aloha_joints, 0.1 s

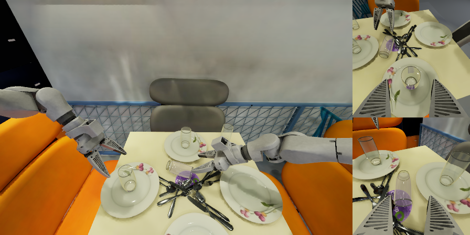R joints 27 -70 -114 -110 57 -9 17, 502 -78 97, 30 67 -68, 92 -40 1, 91. L joints -69 66 154 -81 -46 -27 -66, 427 281 183, -14 -56 -82, -97 25 0, 107. Base. Camera 55 19 692, 81 2 -58, 2 -100 0
[-1.196, 1.151, 2.688, -1.421, -0.795, -0.479, -1.145, 0.89, 0.479, -1.228, -1.992, -1.925, 1.001, -0.155, 0.298, 0.75, 0.000, 0.000, 0.000]

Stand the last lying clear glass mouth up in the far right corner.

[-1.196, 1.151, 2.688, -1.421, -0.795, -0.479, -1.145, 0.90, 0.473, -1.196, -1.967, -1.948, 0.981, -0.220, 0.313, 0.76, 0.000, 0.000, 0.000]
